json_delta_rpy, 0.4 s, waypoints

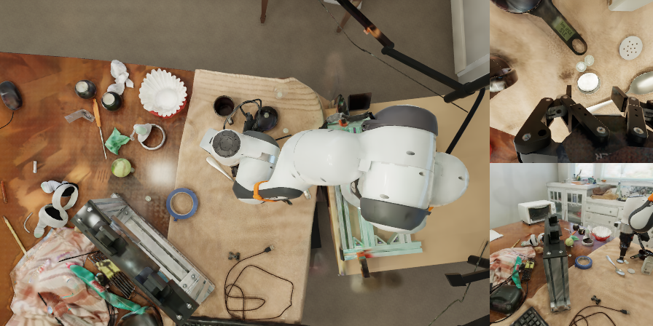R 438 -133 48, -1 0 -100, -17 99 0, 66. Camera 401 -13 1252, 0 -8 -100, -100 9 -1

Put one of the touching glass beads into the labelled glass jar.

{"arm": {"position": {"x": -0.1, "y": 1.3, "z": -34.4}, "rotation": {"roll": -0.1, "pitch": -0.2, "yaw": 0.0}, "grip": 0.76}}
